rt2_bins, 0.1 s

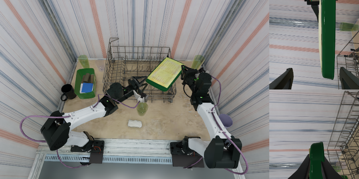R 391 -255 327, 96 29 -7, -6 -5 -100, 12. L 284 -37 330, 58 -81 6, -4 -10 -99, 60. Camera -165 10 952, 54 1 -84, 2 -100 0

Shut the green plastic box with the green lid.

0 128 128 128 128 128 128 255 129 126 128 128 128 128 88
